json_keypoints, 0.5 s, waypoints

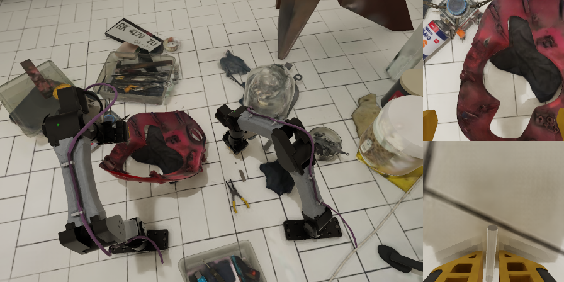R 348 -68 12, 0 0 -100, -82 -57 0, 8. L 274 359 310, 46 1 -89, 3 -100 0, 93. Camera -164 49 984, 50 -2 -87, -7 -100 -2
{"right": {"points": [347.7, -67.1, 132.2, 359.2, -59.7, 12.2, 336.1, -75.7, 12.3]}, "left": {"points": [218.4, 357.5, 416.1, 275.8, 302.7, 309.9, 272.3, 415.6, 309.7]}}

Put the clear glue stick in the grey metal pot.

{"right": {"points": [344.6, -73.1, 164.4, 351.2, -68.7, 44.3, 334.6, -81.0, 44.7]}, "left": {"points": [218.2, 357.6, 416.2, 275.7, 302.7, 310.0, 272.1, 415.6, 309.8]}}
